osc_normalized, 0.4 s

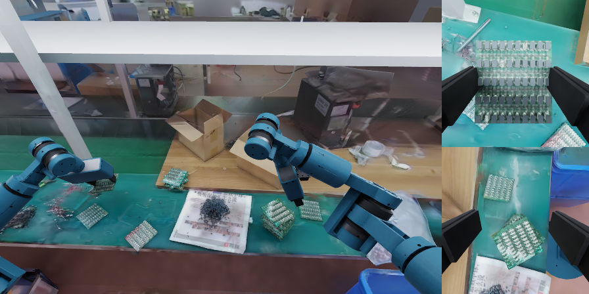R 485 -243 195, 0 -44 -90, -100 0 0, 72. L 600 449 127, 42 -2 -91, 13 -99 8, 69. Base. Camera 61 0 746, 77 0 -64, -1 -100 0

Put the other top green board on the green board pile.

[0.000, 0.000, 0.000, 0.000, 0.000, 0.000, -1.00, 0.041, -0.120, 0.010, 0.001, -0.012, 0.023, -0.24, 0.000, 0.000, 0.000]
